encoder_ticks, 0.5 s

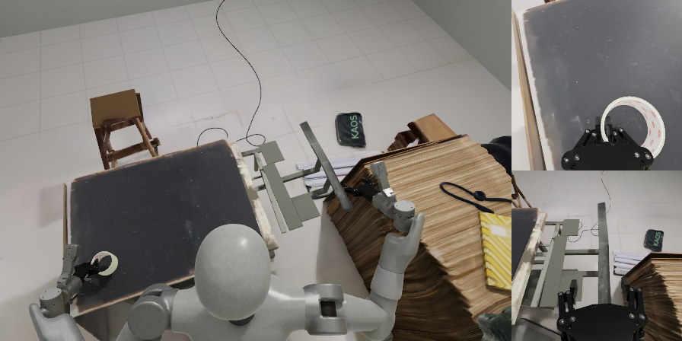R joints 1 46 34 -105 9 59 63, 463 -434 283, 77 29 -56, 36 -93 1, 71. L joints 54 33 -57 -95 -28 24 -48, 215 592 77, 71 -2 -70, -2 -100 0, 8. Camera -98 -23 1304, 52 -2 -86, -1 -100 2
2056,2577,2437,855,2151,2719,2769,71,2667,2425,1402,963,1729,2325,1503,8

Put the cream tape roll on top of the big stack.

2056,2577,2437,855,2151,2719,2769,71,2671,2422,1418,912,1735,2339,1508,0
